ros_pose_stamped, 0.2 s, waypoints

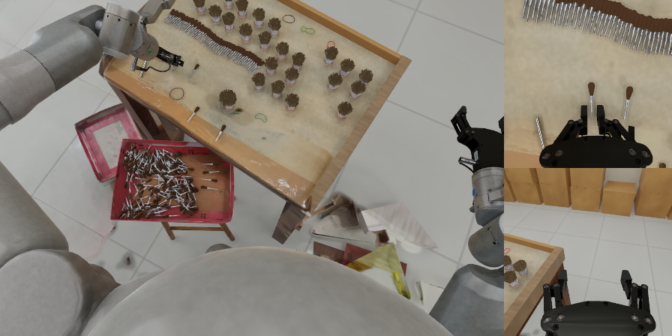R 568 -231 199, 95 15 -27, 16 -99 1, 69. L 522 461 33, 43 2 -90, 7 -100 1, 12. Camera 114 41 791, 29 13 -95, 42 -91 0
right_pose: {position: {x: 0.5676, y: -0.2310, z: 0.1988}, orientation: {x: -0.794, y: -0.066, z: -0.603, w: 0.046}}
right_gripper: {position: 0.0694}
left_pose: {position: {x: 0.5219, y: 0.4611, z: 0.0326}, orientation: {x: -0.975, y: -0.034, z: -0.219, w: 0.004}}
left_gripper: {position: 0.0122}

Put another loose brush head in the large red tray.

left_pose: {position: {x: 0.5314, y: 0.4617, z: 0.0182}, orientation: {x: -0.975, y: -0.034, z: -0.218, w: 0.005}}
left_gripper: {position: 0.0123}
